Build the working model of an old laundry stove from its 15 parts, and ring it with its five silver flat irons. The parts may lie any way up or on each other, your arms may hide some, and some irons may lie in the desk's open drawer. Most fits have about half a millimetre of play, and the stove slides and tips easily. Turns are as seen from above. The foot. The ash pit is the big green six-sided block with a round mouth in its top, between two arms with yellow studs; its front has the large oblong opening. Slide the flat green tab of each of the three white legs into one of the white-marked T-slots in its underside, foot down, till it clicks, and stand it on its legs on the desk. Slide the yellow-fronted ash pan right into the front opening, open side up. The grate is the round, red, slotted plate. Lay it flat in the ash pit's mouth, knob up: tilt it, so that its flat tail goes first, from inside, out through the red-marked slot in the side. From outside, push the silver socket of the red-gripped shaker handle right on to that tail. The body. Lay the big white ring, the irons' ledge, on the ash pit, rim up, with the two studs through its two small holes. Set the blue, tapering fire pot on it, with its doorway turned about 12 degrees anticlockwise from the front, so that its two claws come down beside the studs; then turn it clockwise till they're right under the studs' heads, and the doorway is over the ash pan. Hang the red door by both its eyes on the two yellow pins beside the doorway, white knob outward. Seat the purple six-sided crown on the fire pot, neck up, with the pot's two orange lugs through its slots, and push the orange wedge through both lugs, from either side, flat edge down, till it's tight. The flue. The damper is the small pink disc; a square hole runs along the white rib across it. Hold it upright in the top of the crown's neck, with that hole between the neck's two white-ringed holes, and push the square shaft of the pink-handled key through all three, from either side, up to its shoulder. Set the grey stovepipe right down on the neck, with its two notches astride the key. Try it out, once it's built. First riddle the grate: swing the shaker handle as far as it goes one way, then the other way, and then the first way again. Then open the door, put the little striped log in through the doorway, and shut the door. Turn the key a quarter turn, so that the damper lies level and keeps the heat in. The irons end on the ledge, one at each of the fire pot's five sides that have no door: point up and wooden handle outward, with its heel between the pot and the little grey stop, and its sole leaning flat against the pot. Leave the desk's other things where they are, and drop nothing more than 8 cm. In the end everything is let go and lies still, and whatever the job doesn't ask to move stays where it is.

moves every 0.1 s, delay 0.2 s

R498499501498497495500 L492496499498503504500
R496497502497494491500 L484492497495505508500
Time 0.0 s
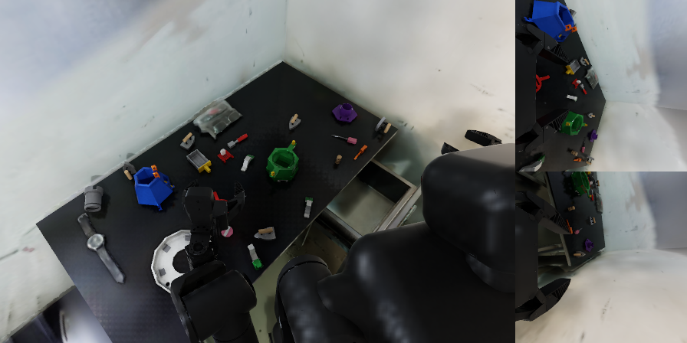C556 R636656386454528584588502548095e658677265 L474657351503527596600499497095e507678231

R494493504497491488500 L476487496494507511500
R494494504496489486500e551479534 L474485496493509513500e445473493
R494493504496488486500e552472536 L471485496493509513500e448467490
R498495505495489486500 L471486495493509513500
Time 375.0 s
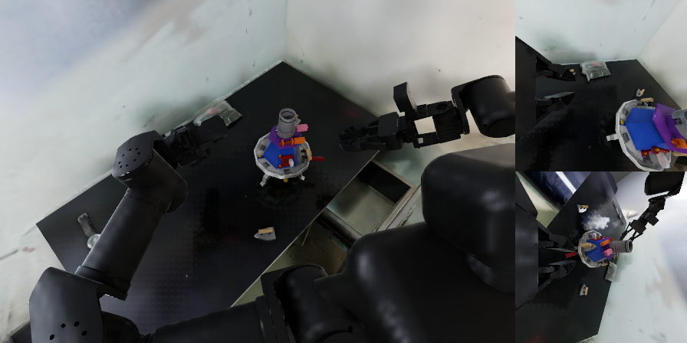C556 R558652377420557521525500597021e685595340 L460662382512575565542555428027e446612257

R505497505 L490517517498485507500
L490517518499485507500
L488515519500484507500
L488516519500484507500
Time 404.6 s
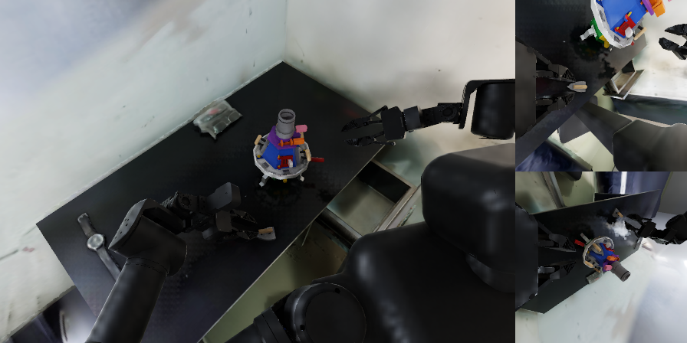C556 R560652381417554516480445581022e688600338 L497681324569571511515500401025e452619233

R507495501504500497500
R505496501503500497500
R503497502
R501497502
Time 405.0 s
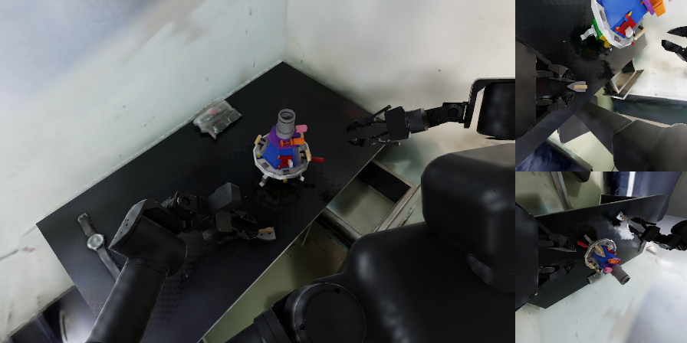C556 R562651380420557518476442578022e689599337 L497682324569571511515500401025e452619233

R501497503
R501497503
R501498503
R501498503
R501498503
R501498503
R501497503
R501498502
R501499502
R501499502
R501499502
R501499502
R501499502
R501499501
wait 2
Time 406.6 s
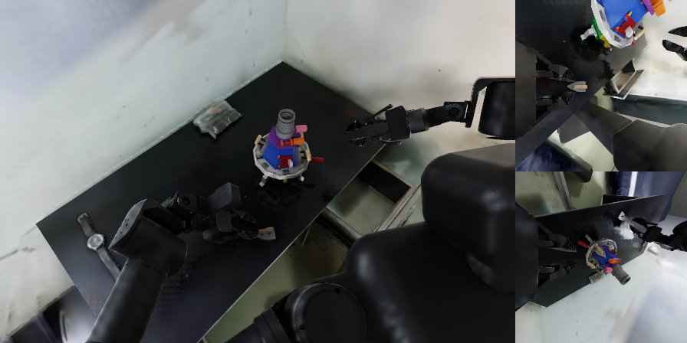C556 R563650381421558519476442578022e689599336 L497682324569571511515500401025e452619233

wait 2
L504504501
L508508501
L508507500
L506506500
L505505500
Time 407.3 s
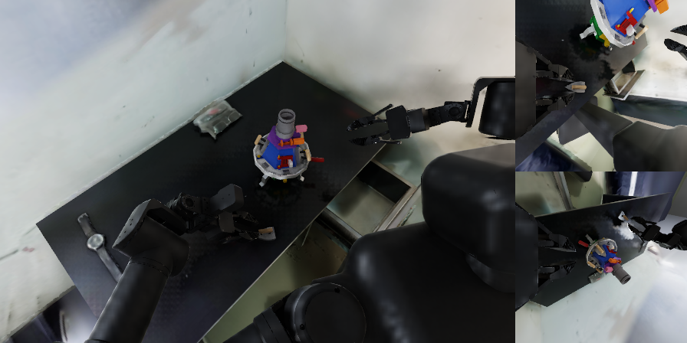C556 R563650381421558519476442578022e689599336 L499684324569571511515501401025e452619234

L505504500
L505504500
L505505500
L505505500
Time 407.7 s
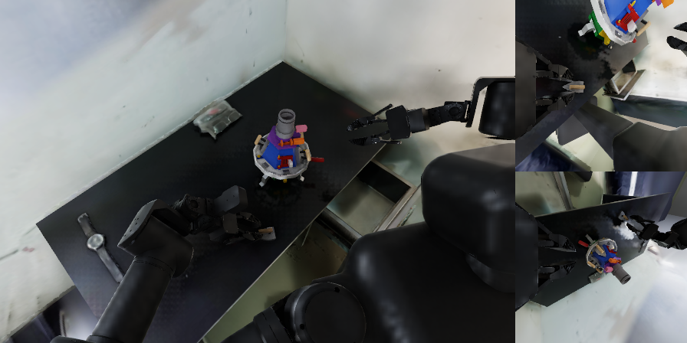C556 R563650381421558519476442578022e689599336 L501686325569571511515501401025e451619235

L503502500500500499474
L502500500500500499474
L501500500500500500483
L500499500500500500490
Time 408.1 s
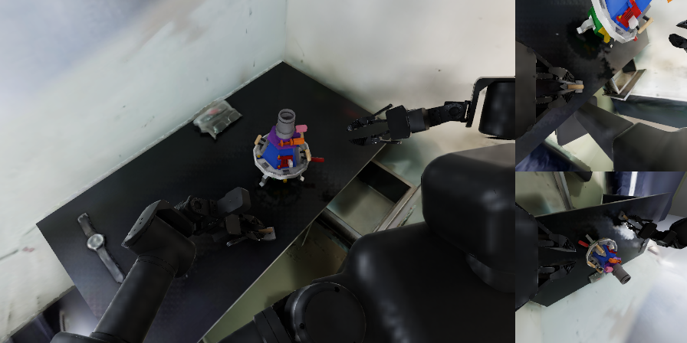C556 R563650381421558519476442578022e689599336 L503687325569571511515500401014e451619236

L500499500500500500490
L500500500500500500489
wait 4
L499485501502501500490
L498471501504501501490
L493470504511503504490
L490476504516505506490
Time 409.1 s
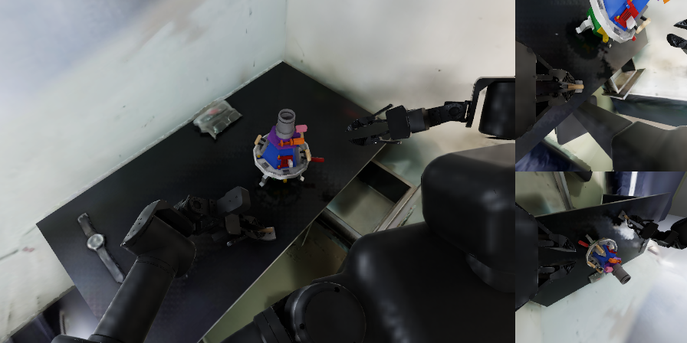C556 R563650381421558519476442578022e689599336 L502684324569571511514501401011e452619234

L489482503517505507490
L489484503517505507490
L489484503517506508490
L488484504516506508490
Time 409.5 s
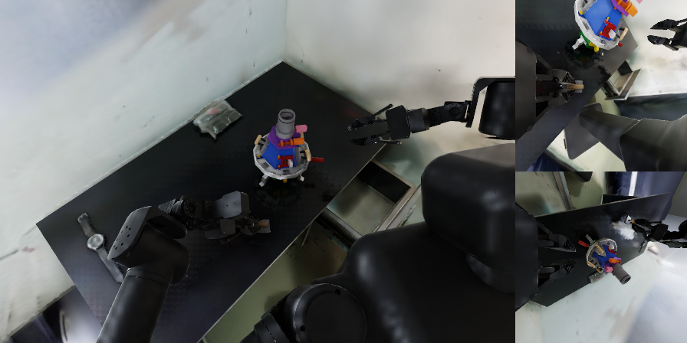C556 R563650381421558519476442578022e689599336 L498676325564574522507523403011e455621227

L488483504516506509490
L487484504516506509490
L487483504516506509490
L486484504515506510490
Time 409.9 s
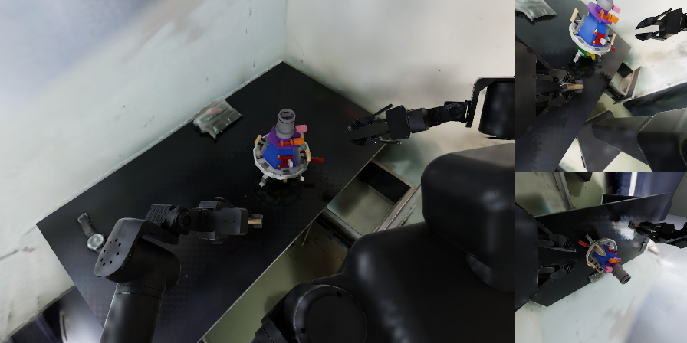C556 R563650381421558519476442578022e689599336 L494670326557575533494544410011e459623222

L486483504515507511490
L486483504514507511490
L486483503514507511490
L486483503514507512490e503511500
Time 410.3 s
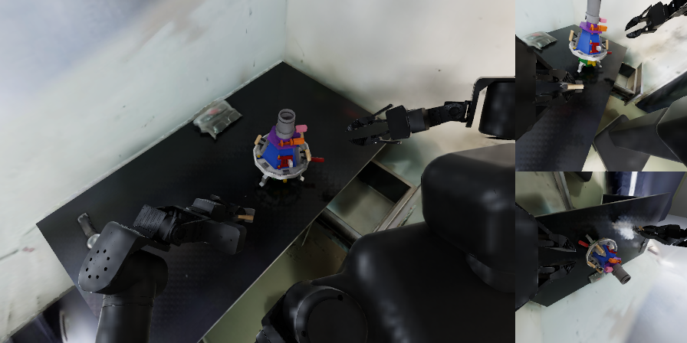C556 R563650381421558519476442578022e689599336 L489664327550575543477560423011e461625219

L486482504513508512490
L486481504512508512490
L485482504511509513490
L486482504511509513490
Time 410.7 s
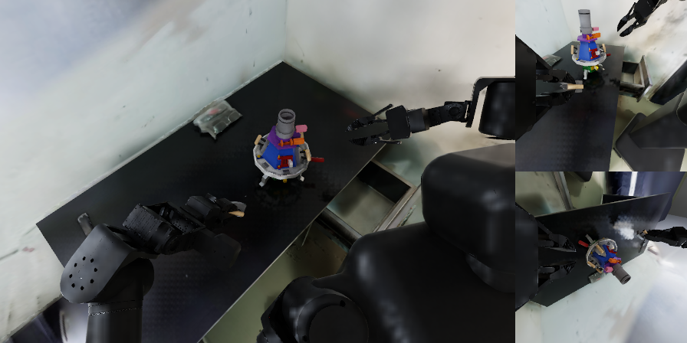C556 R563650381421558519476442578022e689599336 L483658328543574552458567438011e462628220

L488484508511509513490
L490487511510510513490
L494492516508511512490
L497495520508511512490
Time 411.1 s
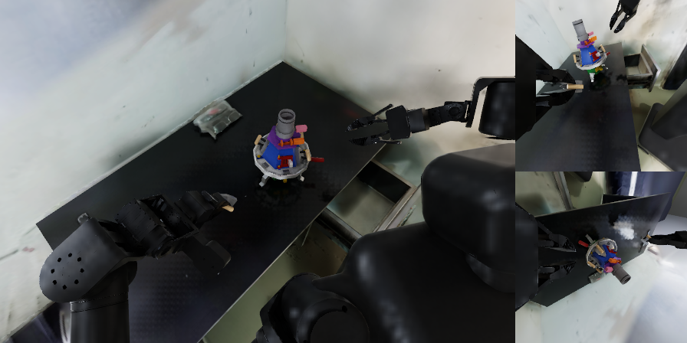C556 R563650381421558519476442578022e689599336 L478653330536574557438565455011e459629223

L499497521507512513490
L499497520506512513490
L499497521505513512490
L499498521505513511490
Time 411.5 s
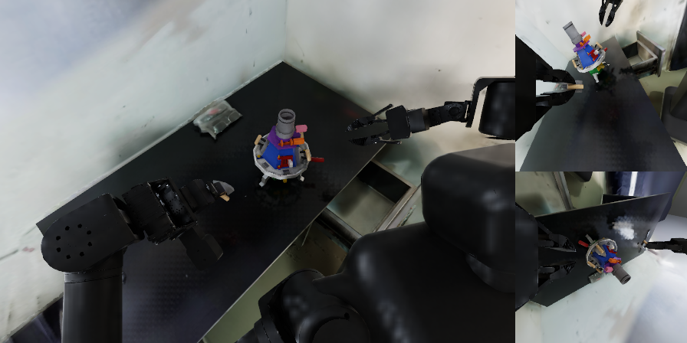C556 R563650381421558519476442578022e689599336 L476652338532574559421555473011e454627232

L499498521504513511490
L500498520503514512490
L503497518503515512490
L505498516502515511490
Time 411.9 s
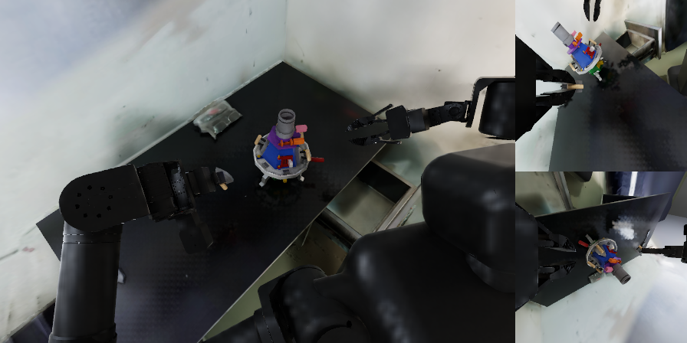C556 R563650381421558519476442578022e689599336 L476652347530576558409542493011e449621243

L511498514502515510490
L515498511501516510490
L518499509501517510490
L518499509501516509490
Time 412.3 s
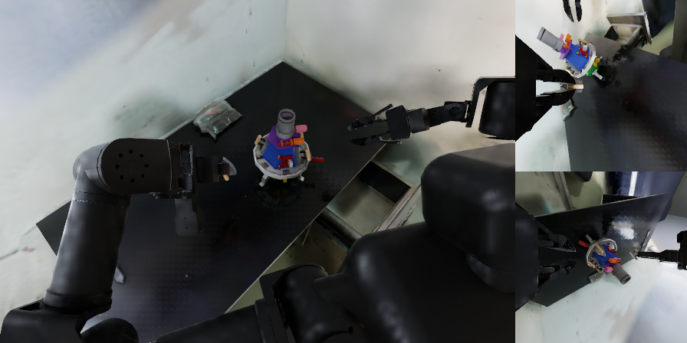C556 R563650381421558519476442578022e689599336 L479651353531579554405527515011e446612253

L518499509500516509490
L517498510500517509490
L518499509500517508490
L518499509501517507490
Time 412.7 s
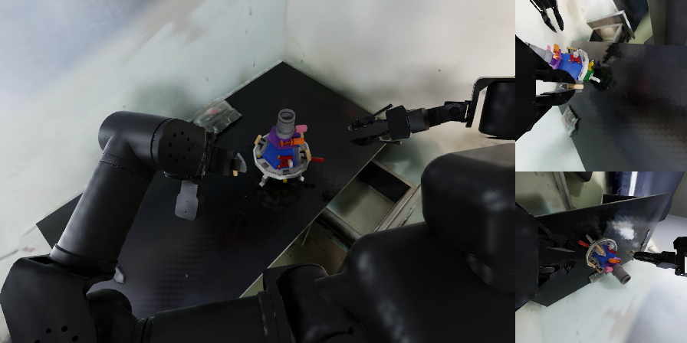C556 R563650381421558519476442578022e689599336 L486651357532583546409514538011e446603261

L517499509500518506490
L517499509500518506490
L518499510500517506490
L517500509500516505490
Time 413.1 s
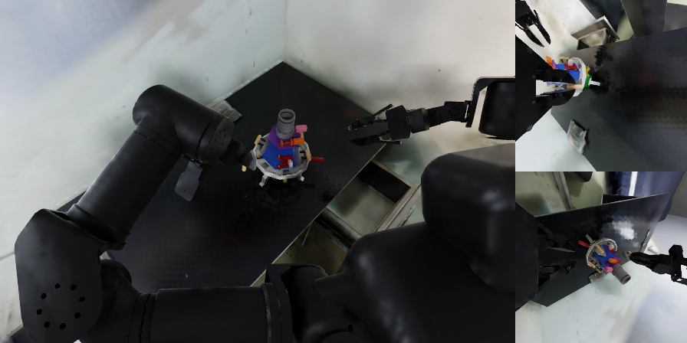C556 R563650381421558519476442578022e689599336 L493651361535586537421506561011e447596270

L511500506501511503490
L508504504500505502490
L507505505500503501490e504492507
L507504506
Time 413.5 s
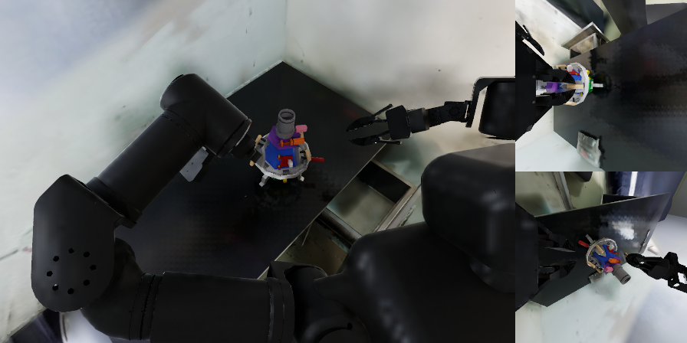C556 R563650381421558519476442578022e689599336 L499652364536588531433501574011e449591276

L504502504500501501490
L504502504
L504503504500502501490
L504503504
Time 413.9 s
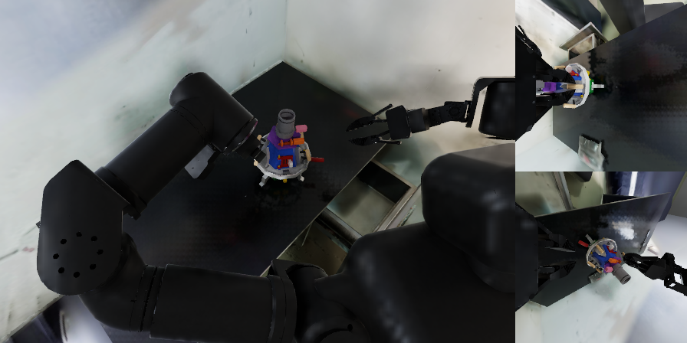C556 R563650381421558519476442578022e689599336 L502653365536588530436500576011e450589279

L504502504500502500490
L502501503
hold
hold
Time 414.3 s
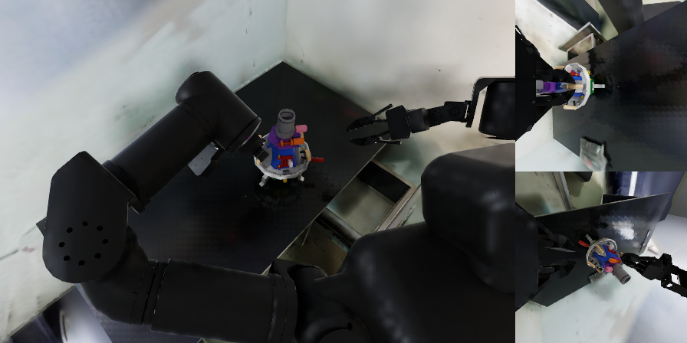C556 R563650381421558519476442578022e689599336 L503655367536589529438500578011e451589281

hold
L501503501
L503505502
L503506502
L502505502
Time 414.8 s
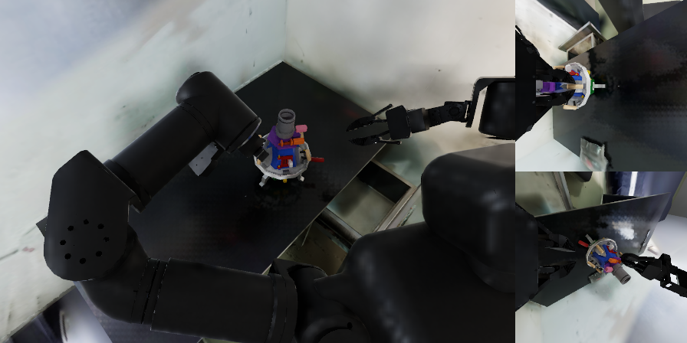C556 R563650381421558519476442578022e689599336 L504655367536589529438500578011e451589281

L501503501
L501502501500499501490
L501503501
L501506501501500499490
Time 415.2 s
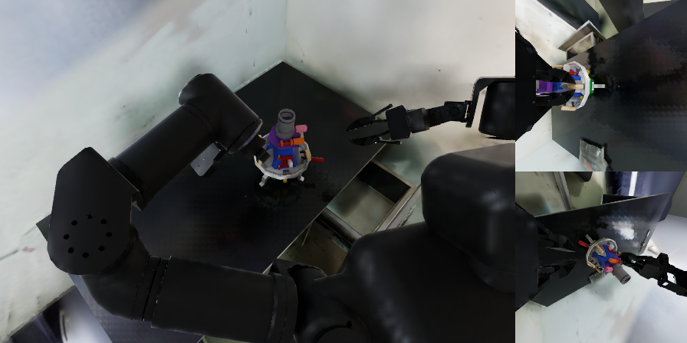C556 R563650381421558519476442578022e689599336 L504657368536589529438500578011e451589282

L501504500
L500503500
hold
hold
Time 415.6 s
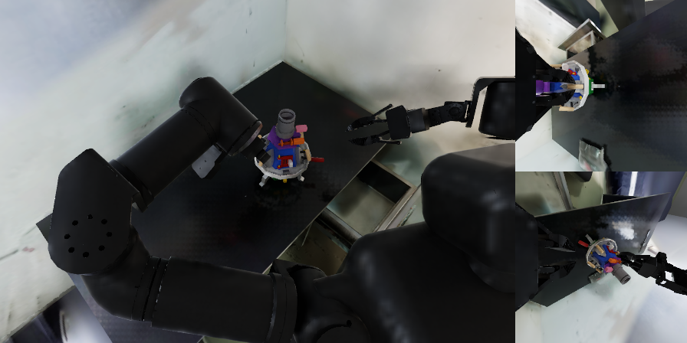C556 R563650381421558519476442578022e689599336 L505658368537588529437500578011e451590282

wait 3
L500500500500500500514
L500499500500500500510
L498496499500500500508
L496492497
L491482493
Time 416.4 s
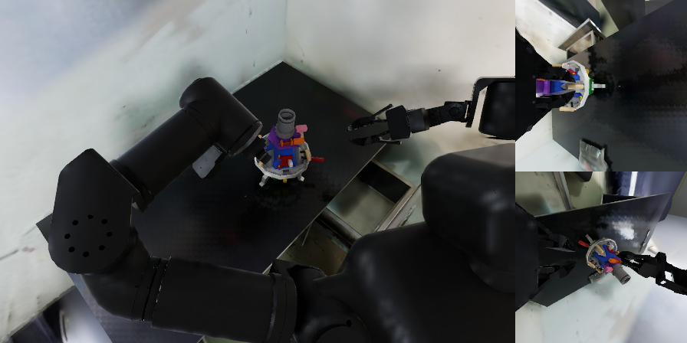C556 R563650381421558519476442578022e689599336 L505658368537588530438500578019e451590282

L488474491
L492481495
L497493499
L499500498
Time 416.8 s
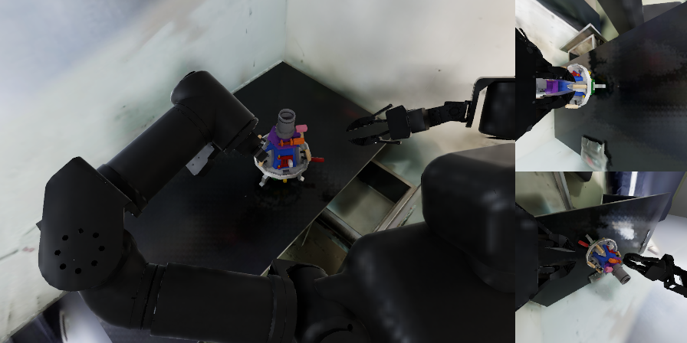C556 R563650381421558519476442578022e689599336 L502652366537588530438500578020e450589279

L499500498
L499500498
L499500498
L499500498
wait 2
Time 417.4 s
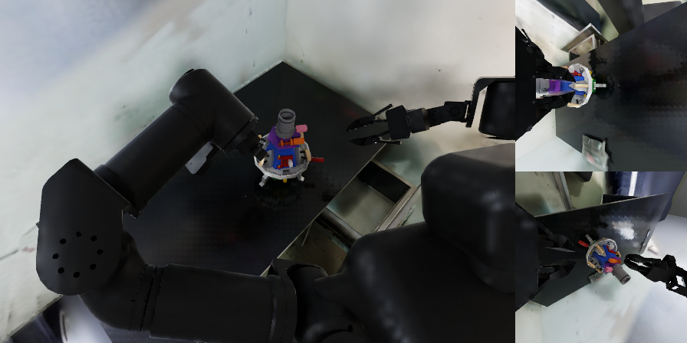C556 R563650381421558519476442578022e689599336 L502651366537588530438500578020e450589278

hold
hold
hold
hold
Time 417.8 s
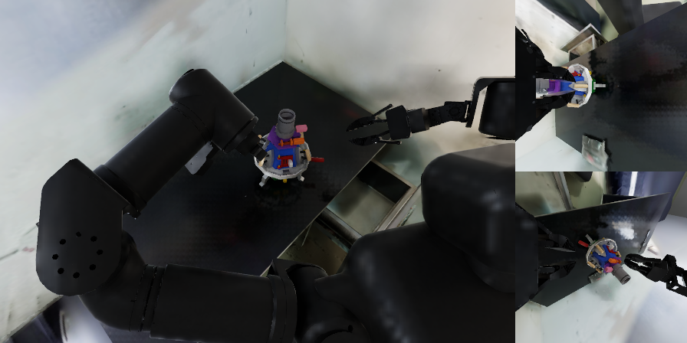C556 R563650381421558519476442578022e689599336 L501651366537588530438500578020e450589278

hold
hold
hold
hold
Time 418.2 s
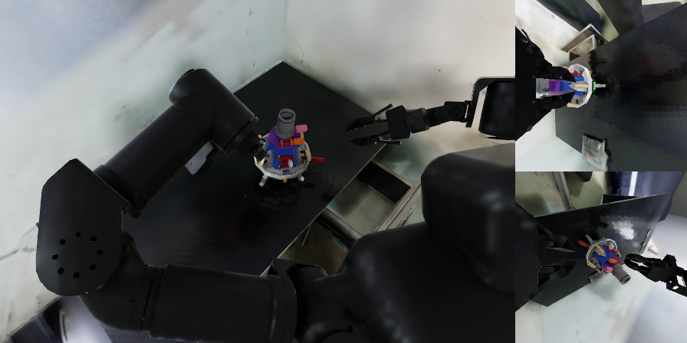C556 R563650381421558519476442578022e689599336 L501651366537588530438500578020e450589278

hold
hold
hold
hold
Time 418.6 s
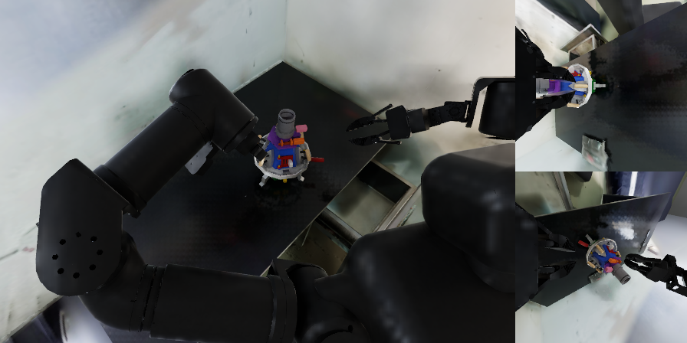C556 R563650381421558519476442578022e689599336 L501651366537588530438500578020e450589278

done
